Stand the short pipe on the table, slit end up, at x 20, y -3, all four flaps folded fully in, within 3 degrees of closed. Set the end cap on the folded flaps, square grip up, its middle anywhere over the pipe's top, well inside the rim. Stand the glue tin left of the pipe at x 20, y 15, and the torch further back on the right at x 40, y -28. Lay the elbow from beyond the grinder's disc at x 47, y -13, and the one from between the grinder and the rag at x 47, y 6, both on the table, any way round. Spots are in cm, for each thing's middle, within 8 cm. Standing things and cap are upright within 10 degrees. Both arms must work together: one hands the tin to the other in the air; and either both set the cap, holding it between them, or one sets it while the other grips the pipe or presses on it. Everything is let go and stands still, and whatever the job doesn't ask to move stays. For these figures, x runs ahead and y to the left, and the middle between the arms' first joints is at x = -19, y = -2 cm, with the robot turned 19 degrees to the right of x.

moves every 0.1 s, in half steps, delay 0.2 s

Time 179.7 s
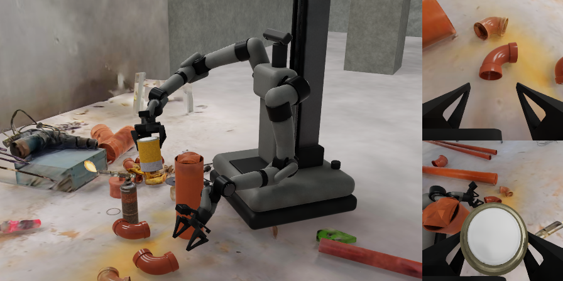C520 R440653656512559420401508491084e487593762 L471717593439568461444497583089e569670657

R572424386510468512490e500468408
R567436405509474510490e506472421
R560446424508480507490e507476434
R549460443504486506490e507482453
R533474463501490503490e505490470
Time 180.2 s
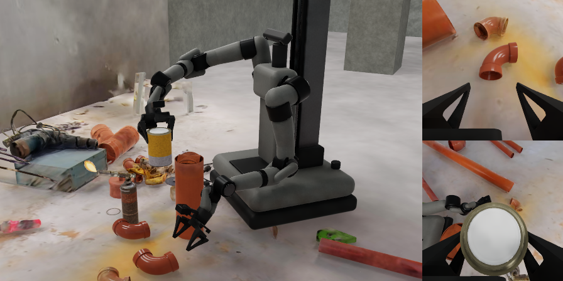C520 R454637630524569432406499465084e485587741 L471717593439568461444497583089e569670657

R520486480e502496484
R510492491
R509492493
R510492491
R507492492
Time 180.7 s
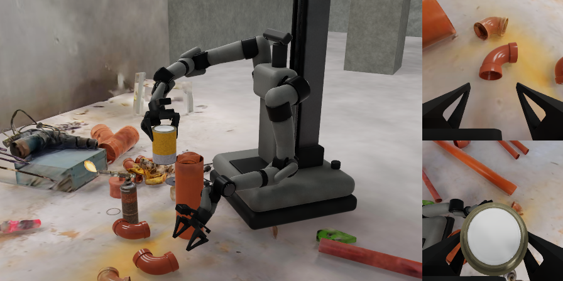C520 R458633625526571434408497460084e486585736 L471717593439568461444497583089e569670657

R507492492
R510492491
R507494494
R506498496
hold
L497496497499502502500e502498494
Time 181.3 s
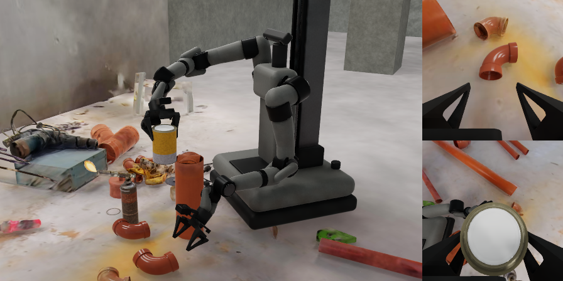C520 R459633625526571434408497460084e486584735 L471717593439568461444497583089e569670656

L492482488500508506500e509496482
L482462479500518513500e516490461
L471438470497528520500e526484441
L464408459492536527500e531474422
L462386465491544529500e536462409
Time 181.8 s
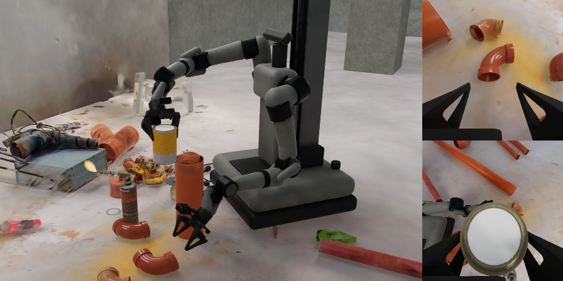C520 R459633624526571434408497460084e486584735 L470715592433566467451494587089e572668651

L467366473491552529500e537448401
L470350489490558526500e536434396
L476340506489564524500e532422397
L485334529488568521500e528408400
L499336542487568517500e526398407
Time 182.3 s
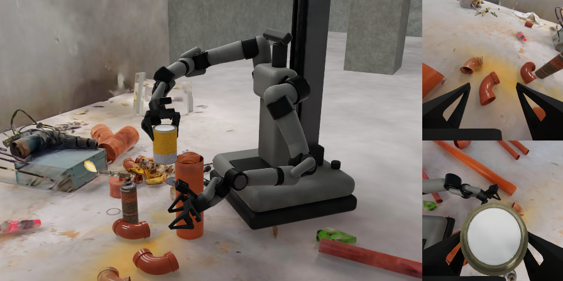C520 R459632624526571434408497460084e486584735 L462686588412547500494490599089e581657630

L511346557487568512500e522394418
L521362565486566508500e514392433
L530380569489562502500e510396444
L533400566489556500500e507406458
L533418555490546498500e503420469
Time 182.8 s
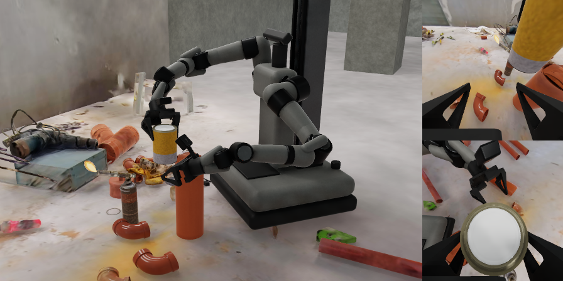C520 R459632624527571434408497460084e486584735 L464650601421539547551499586089e587634610

L527442542492534497500e503438480
L516462525496520500500e500462489
L506482513497508501500e500484496
L502492505
L501496503
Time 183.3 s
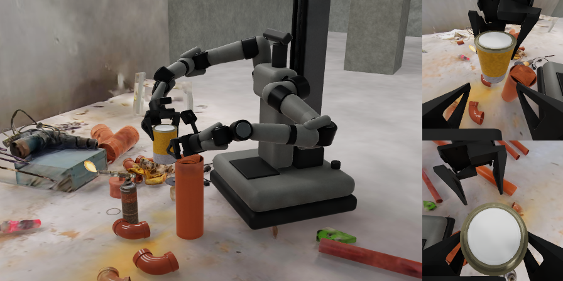C520 R459632624527571434408497460084e486584735 L470635611438543566574503567089e588618604

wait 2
L500496500
hold
L493502508
L485506518
L479510522501500503500
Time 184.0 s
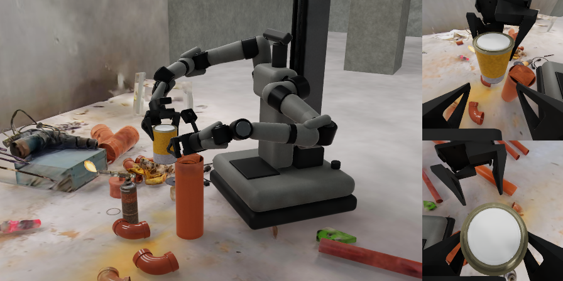C520 R459632624527571434408497460084e486584735 L470635612439543567574503567089e587618604

L482506515
L482504515
L479506516499498504500
L477510521
L478510520500498504500
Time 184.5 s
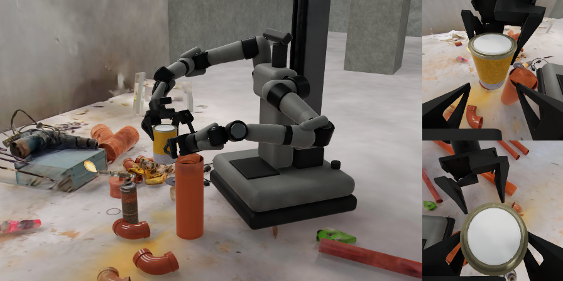C520 R459632624527571434408497460084e486584735 L467637616439541568575502566089e585619604

L478506520
L484504513
L484504513
L483506511
L484508513
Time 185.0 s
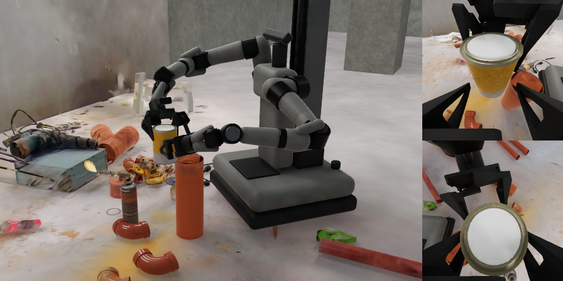C520 R459632624527571434408497460084e486584735 L463639621438540568575503566089e582621604

L484506509
L485506507
L486506508
L488506504
L490508505
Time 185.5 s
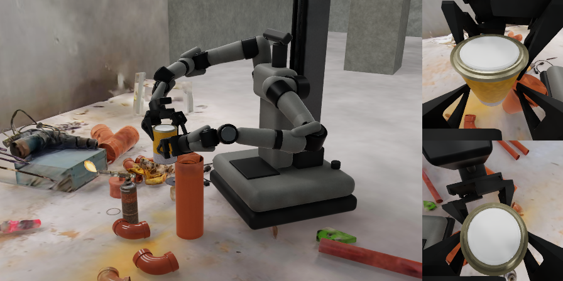C520 R459632624527571434408497460084e486584735 L460640624438539568575504566089e580623605

L490508505
L490508505
L492508505
L492508505
L490510505
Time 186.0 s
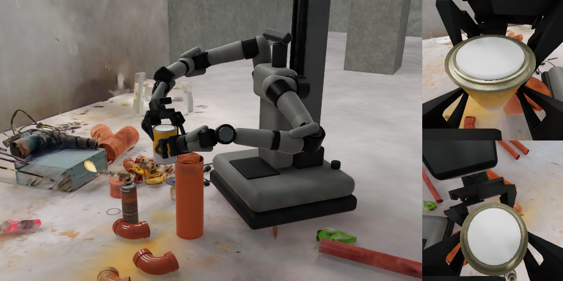C520 R459633624527571435408498460084e486584735 L459641626438539568575504566090e578624605

L489508507
L491508507
L492508505
L490510505
L490508505
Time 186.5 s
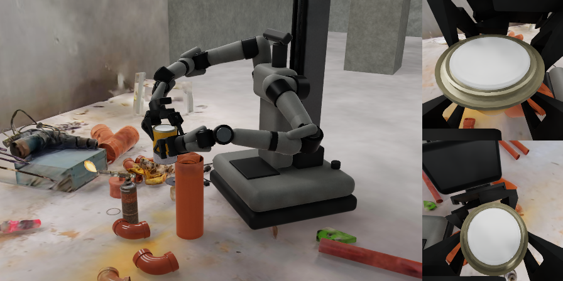C520 R459633624527571435408498460084e486584735 L457642628438539568575504566090e577624606

L492506504
L496506500
L496506499
L496506499
L496506499
L496506499
L497502497
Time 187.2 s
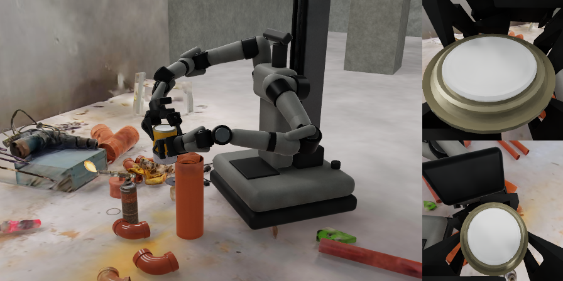C520 R459632624527571434408498460084e486584735 L456642629438539568575504566090e576625606

hold
hold
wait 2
L500502500500500500460
L500502500500500500460
L500502500502500501460
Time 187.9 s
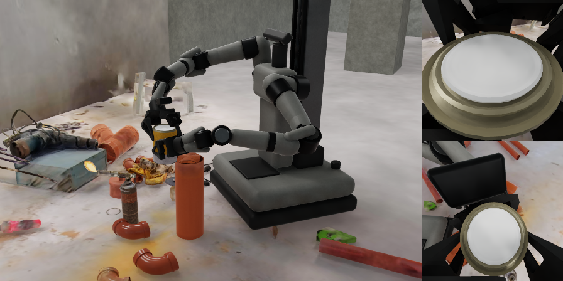C520 R459632624527571435408498460084e486584735 L456643628438540567575504567087e576625606

L500502500502500501460
L500502500502500501460
hold
R500500500500502500514
R500500500500502500507
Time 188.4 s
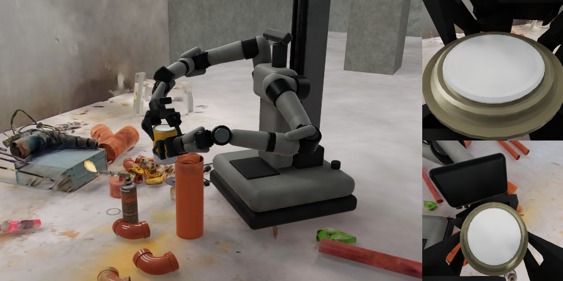C520 R459632624527571435408498460084e486584736 L456643628438539567574504567084e576625606

R489476524500502500507
R479460552 L499494502
R465452572 L497476503
R462452575504504500500 L495474502498502506490
R478480549505502498500 L497478503
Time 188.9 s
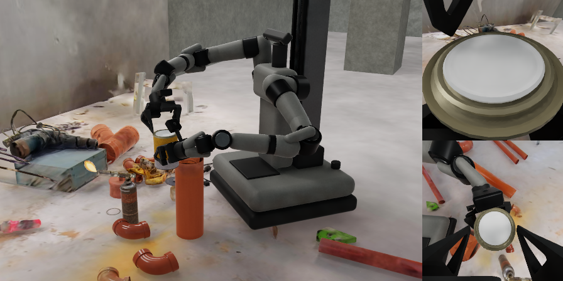C520 R459624628527569433409496459090e486581739 L456647628438541567574500568084e576626607

R488504526505502498500 L499488504
R498518512505502498500 L499496502
R498522510505502498500
R498522510505502498500
R496522511506502496500
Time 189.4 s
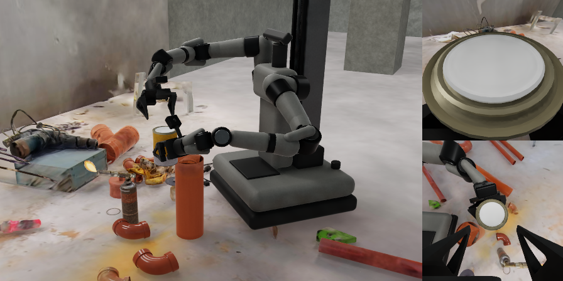C520 R455617634525569433408495460090e487577744 L456645628438540567574503567084e576626606

R497514509
R498510506
R499506504
hold
hold
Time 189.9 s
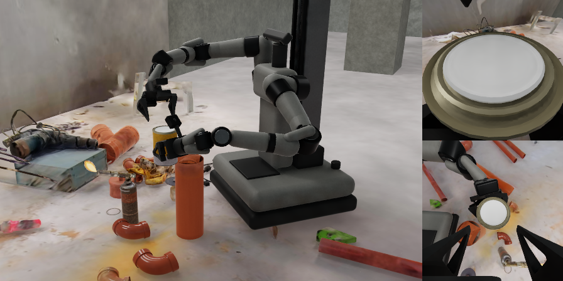C520 R455618635526570434408496460090e487577744 L456644628438540567574503567084e576626606

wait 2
L500508500e500500500
L502526494500498500490e504502500
L506554483501494498490e512504502
L513588471503488499490e518508502
L522618463503484497490e524510505
L537638463504482495490e528512506
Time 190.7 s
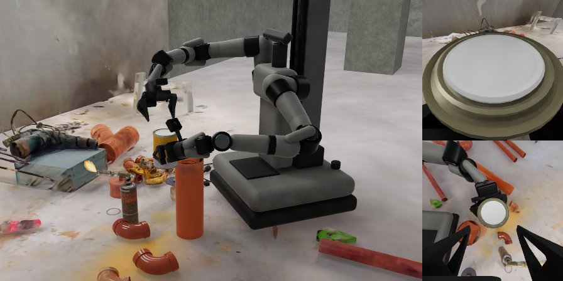C520 R455619635526571434408497460090e487577744 L456649627436538567573504568084e577626607

L551646459502480494490e532512505
L568652461502478494490e534510506
L587656462500478494490e536508507
L606654467500478494490e536508507
L619642471498478493490e536506507
